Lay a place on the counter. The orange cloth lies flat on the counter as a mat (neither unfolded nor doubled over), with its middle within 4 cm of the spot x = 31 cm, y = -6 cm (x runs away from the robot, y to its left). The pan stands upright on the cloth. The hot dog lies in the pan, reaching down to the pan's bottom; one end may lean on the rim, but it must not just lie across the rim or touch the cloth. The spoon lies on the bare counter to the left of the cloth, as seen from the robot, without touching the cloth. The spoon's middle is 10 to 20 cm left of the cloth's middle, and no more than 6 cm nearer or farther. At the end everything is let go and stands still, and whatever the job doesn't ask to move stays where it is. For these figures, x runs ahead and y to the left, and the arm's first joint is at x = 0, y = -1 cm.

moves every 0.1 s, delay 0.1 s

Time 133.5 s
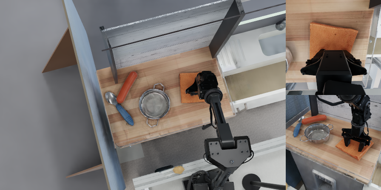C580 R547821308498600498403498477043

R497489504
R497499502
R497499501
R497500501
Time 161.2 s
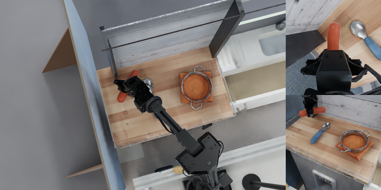C580 R488814308475596514415472544026

hold
hold
hold
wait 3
R515497498496498499490
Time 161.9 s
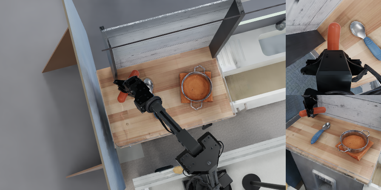C580 R488814308476596513414473544026

R530494496492496498490
R536490498492496498490
R540490501492498499490
R539493499491498499490
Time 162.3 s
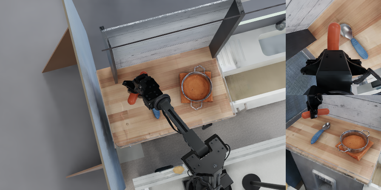C580 R499811305479598501410481539026

R538494498491498498490
R539494498491498499490
R539495498491497499490
R538496498492498499490
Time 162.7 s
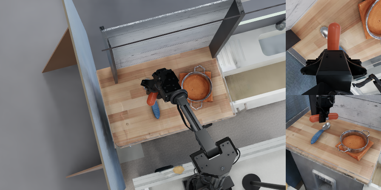C580 R514809303483598486407489536026

R539497498492498499490
R540497497491497499490
R539498497491498499490
R539499498492498499490
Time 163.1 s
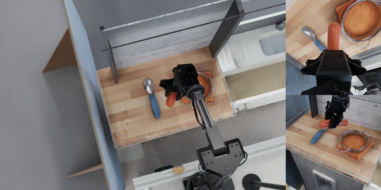C580 R528808301484595473406494533026

R538501498492497499490
R534501498492498499490
R524502499494499500490
R512509502
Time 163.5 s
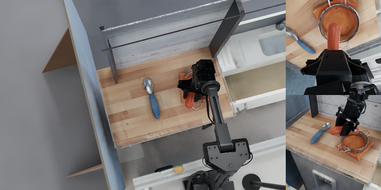C580 R540808300487592463404498530026

R505514503
R504516504
R503510503
R503508502
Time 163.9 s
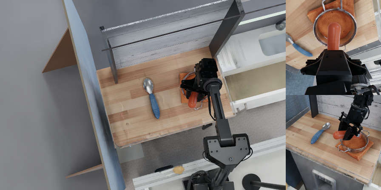C580 R541812300486591461404498529026

R503508503
R503510503
R503510503
R502507502
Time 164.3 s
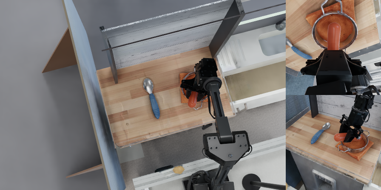C580 R541815301487591461404498529026

R503506502
R503507503
R502506502500501500517
R502503501501500500517
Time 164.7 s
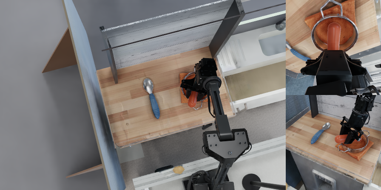C580 R541816301487591461404499529029

R502502501501500500513
R502502502
R502501501
R502501501
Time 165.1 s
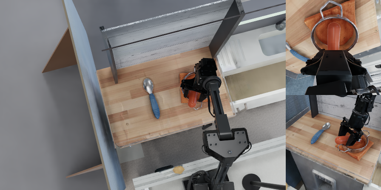C580 R541816302487591461404499529041

R502501501
R502501501
R502501501
R502501501
R502501501
R502501501
R502501501
R502501501
R502501501
R502501501
R502501501
R502501501
R502501501
R502501501
R502486501
R502471501
R505466492508500499507
R508466484516500497507
R508467477518501496512
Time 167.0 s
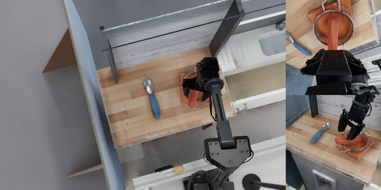C580 R543806299489594469404498528047

R507467478519501495508
R505480487512500497505
R501492495505500500500
R500501499
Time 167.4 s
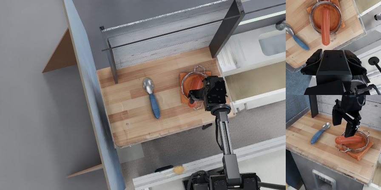C580 R545797293493599485404498529055

hold
hold
hold
hold
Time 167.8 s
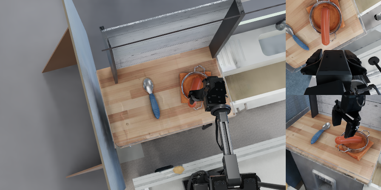C580 R545797293493599485404498529055

hold
hold
hold
hold
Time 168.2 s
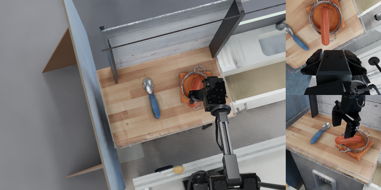C580 R545797293493599485404498529055

hold
hold
hold
hold
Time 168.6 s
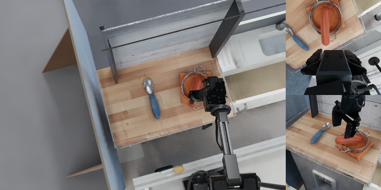C580 R545797293493599485404498529055

hold
hold
hold
hold
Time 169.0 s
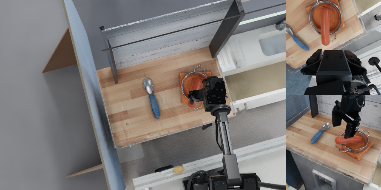C580 R545797293493599485404498529055

done
